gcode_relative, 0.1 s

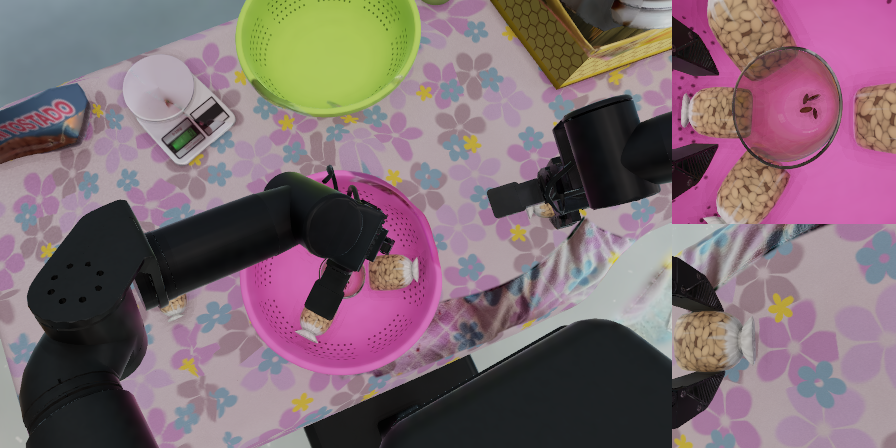R 232 -391 58, -4 -24 -97, 99 -15 0, 58. L 312 -44 64, 13 -17 -98, 76 65 -1, 66. Camera 196 57 951, 17 -7 -98, -38 -92 0

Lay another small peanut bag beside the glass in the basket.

T1 G91 G1 X-0.6 Y0.3 Z5.6 A0.0 B0.0 C0.7 S42.9
T2 G91 G1 X1.2 Y-0.4 Z5.5 A-0.1 B-0.1 C0.1 S66.1
